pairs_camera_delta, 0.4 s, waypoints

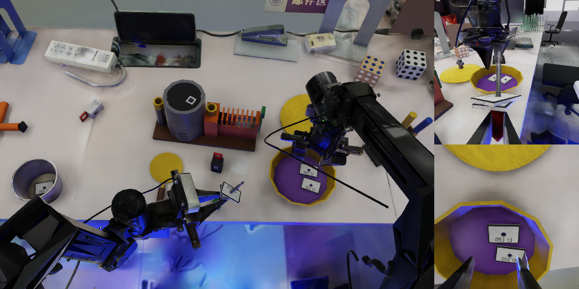R 215 35 844, -4 46 89, 98 20 -6, 42. L 8 109 759, 95 -25 20, 31 84 -44, 14. Camera 840, 1 -47 -88

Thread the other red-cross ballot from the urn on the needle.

R: position x=+3 y=+0 z=+2 rotation rx=+0.0 ry=+1.2 rz=-0.5 grip=+1 | L: position x=+0 y=+0 z=+0 rotation rx=+0.0 ry=+0.0 rz=-0.1 grip=-14
